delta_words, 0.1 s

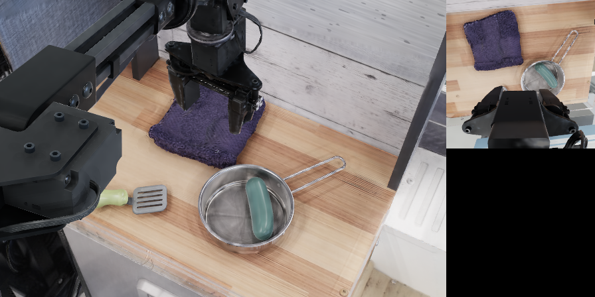R -9 492 402, 2 100 -7, 83 -6 -56, 50. Camera 618, 0 81 58, 100 0 0

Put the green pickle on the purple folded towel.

R right 26 down 13 near 27 tipaway 2 ccw 16 tipleft 1 close 11
